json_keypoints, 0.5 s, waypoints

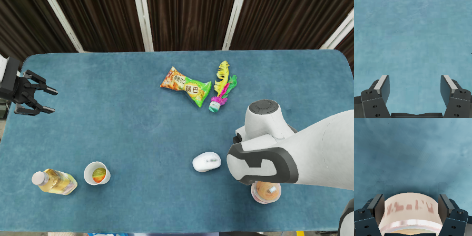R 263 -267 33, -39 -19 -90, 44 -90 0, 56. L 464 413 190, 3 -57 -82, -100 -5 0, 54. Camera 148 -6 864, 36 2 -93, 2 -100 -2
{"right": {"points": [310.1, -244.4, 140.7, 246.3, -233.0, 32.7, 279.8, -301.4, 32.6]}, "left": {"points": [460.3, 481.7, 288.1, 426.8, 411.4, 189.7, 500.4, 415.2, 189.5]}}

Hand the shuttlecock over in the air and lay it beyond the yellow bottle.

{"right": {"points": [491.7, -201.2, 216.5, 437.8, -166.9, 108.0, 442.8, -242.9, 108.3]}, "left": {"points": [460.4, 481.5, 288.2, 426.9, 411.1, 189.8, 500.4, 414.9, 189.6]}}
